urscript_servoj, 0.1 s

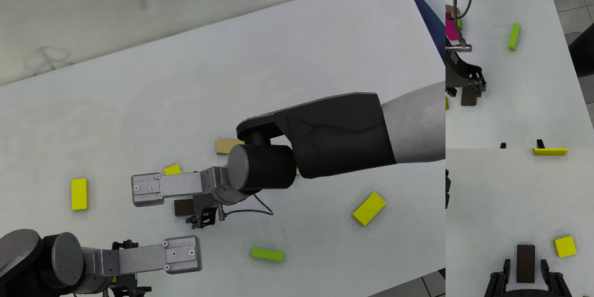R joints 75 30 -108 -103 75 45 -5, 338 32 36, 10 38 -92, 96 -26 -1, 43. L joints -84 67 109 -128 -23 38 -50, 253 141 100, -7 -28 -96, -98 22 0, 44. Camera 164 38 980, 25 -9 -96, -34 -94 0
servoj([1.3069, 0.5245, -1.8868, -1.7958, 1.3157, 0.7829, -0.0852]) # right
rq_move(99) # right
servoj([-1.4581, 1.1720, 1.9038, -2.2335, -0.3954, 0.6689, -0.8728]) # left
rq_move(94) # left

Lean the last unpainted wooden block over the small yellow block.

servoj([1.3937, 0.5345, -1.8550, -1.7866, 1.3936, 0.9276, -0.0616]) # right
rq_move(93) # left
